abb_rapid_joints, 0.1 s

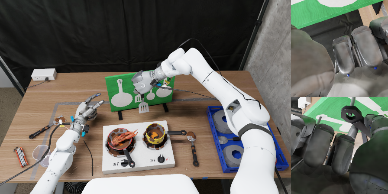R joints 19 -33 -63 -81 -128 56 -45, 659 -8 247, 80 13 -59, 25 -96 12, 15, tips -58 -152 229, -56 -175 231, -30 -144 134, -9 -147 130, 10 -154 122. L joints 46 32 22 -73 -37 -16 -7, 650 195 152, 35 -93 9, 84 27 -47, 95, tips -74 115 223, -77 229 222, -30 153 127, -9 155 124, 10 161 115. Camera -88 3 1013, 66 -3 -75, -4 -100 0
T_ROB_R: MoveAbsJ [18.9,-32.8,-63.1,-81.4,-128.4,56.0,-44.6], vmax, fine, tool0;
T_ROB_R: g_MoveTo 14.9;
T_ROB_R: Set_thumb [-57.9,-151.9,229.3];
T_ROB_R: Set_index [-56.4,-175.0,230.8];
T_ROB_R: Set_middle [-29.8,-144.3,133.9];
T_ROB_R: Set_ring [-9.0,-146.7,130.4];
T_ROB_R: Set_little [10.0,-153.6,122.4];
T_ROB_L: MoveAbsJ [45.6,32.1,22.5,-72.8,-37.0,-15.7,-6.5], vmax, fine, tool0;
T_ROB_L: g_MoveTo 95.0;
T_ROB_L: Set_thumb [-74.4,115.2,223.1];
T_ROB_L: Set_index [-77.3,228.9,221.9];
T_ROB_L: Set_middle [-30.0,153.3,127.4];
T_ROB_L: Set_ring [-9.0,155.0,123.6];
T_ROB_L: Set_little [10.2,160.8,115.3];

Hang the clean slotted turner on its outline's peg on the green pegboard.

T_ROB_R: MoveAbsJ [19.2,-32.0,-63.8,-79.5,-129.0,55.0,-45.4], vmax, fine, tool0;
T_ROB_R: g_MoveTo 0.0;
T_ROB_R: Set_thumb [-57.9,-151.8,229.3];
